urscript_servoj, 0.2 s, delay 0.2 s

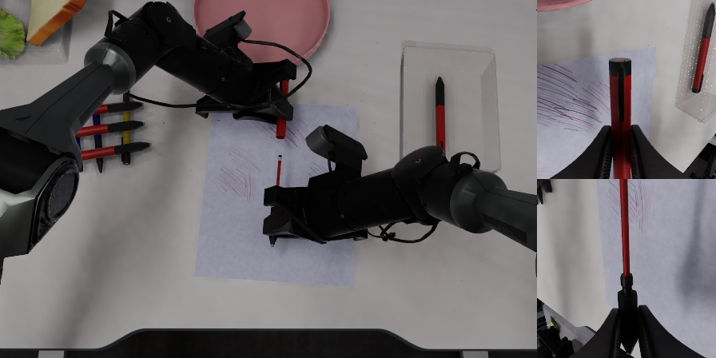R joints 30 108 -48 77 37 -34, 257 -17 66, 3 70 -72, -5 -72 -70, 12. L joints -19 138 -105 -51 59 7, 421 -21 60, -7 -68 -73, -2 -73 68, 12. Camera -2 -4 864, 37 0 -93, 1 -100 0
servoj([0.5176, 1.8805, -0.8377, 1.3460, 0.6447, -0.5957]) # right
rq_move(225) # right
servoj([-0.3403, 2.4144, -1.8372, -0.8842, 1.0278, 0.1250]) # left
rq_move(225) # left

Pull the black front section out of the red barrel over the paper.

servoj([0.2812, 1.7061, -0.6841, 1.1849, 0.7957, -0.6552]) # right
rq_move(255) # right
servoj([-0.6128, 2.4898, -2.1379, -0.3460, 1.0686, -0.4798]) # left
rq_move(255) # left
